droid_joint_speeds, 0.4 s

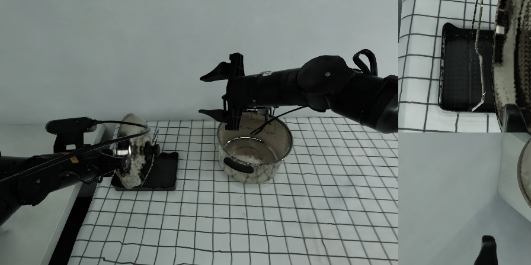R joints 33 93 -80 53 29 69, 373 32 325, 50 76 -42, -71 8 -70, 62. L joints -6 59 -40 -1 32 -7, 290 261 212, 66 -7 -74, -1 -100 8, 32. Camera 9 37 595, 69 3 -73, 0 -100 -4

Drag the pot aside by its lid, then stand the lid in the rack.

[0.00, 0.00, 0.00, 0.00, 0.00, 0.00, 0.38, 0.00, -0.32, -0.18, 0.02, 0.49, -0.02, 0.68]
